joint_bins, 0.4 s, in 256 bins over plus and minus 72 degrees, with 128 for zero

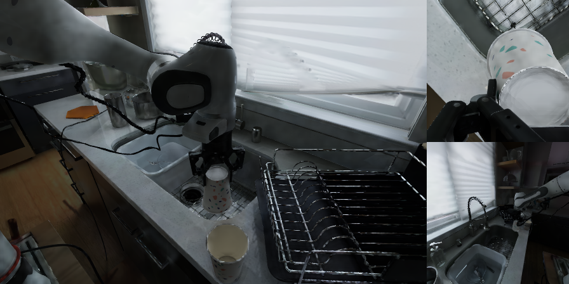R joints 8 2 -39 -120 2 121 97, 475 -279 126, -1 0 -100, 77 -64 -1, 67. Camera 126 -572 537, 64 55 -53, 64 -77 -3

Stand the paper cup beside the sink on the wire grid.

133 130 134 131 129 127 126 194
